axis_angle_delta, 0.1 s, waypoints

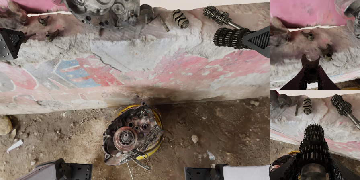R 326 -269 446, 65 43 -63, 34 -90 -26, 43. L 359 343 421, 88 -9 -47, -9 -100 2, 16. Camera 57 3 705, 44 3 -90, 3 -100 -2

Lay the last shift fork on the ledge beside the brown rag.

right position: 4.1 -2.9 3.0; rotation: 0.05 -0.94 0.33 12.8; gripper: 0.0
left position: 3.4 2.6 0.5; rotation: 0.15 -0.34 0.93 8.6; gripper: 1.3
